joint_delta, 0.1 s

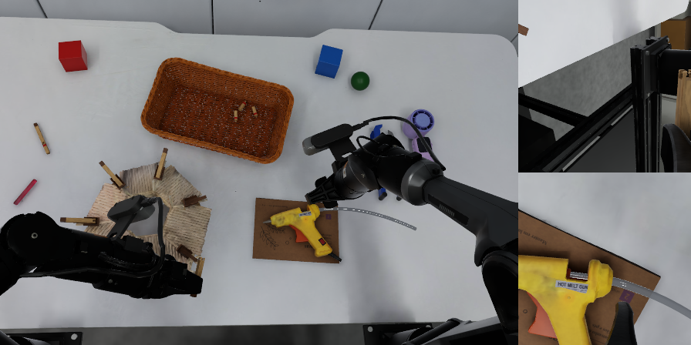R joints 21 95 -47 -13 37 9, 286 -208 100, 18 -2 -98, 37 -92 9, 55. L joints -35 62 -29 -61 50 12, 95 53 241, -10 -77 -63, -9 -62 78, 6. Camera 3 7 862, 38 -8 -92, -2 -100 7

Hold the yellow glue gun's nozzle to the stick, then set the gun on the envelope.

R541494475545576465499 L500500500500500500494
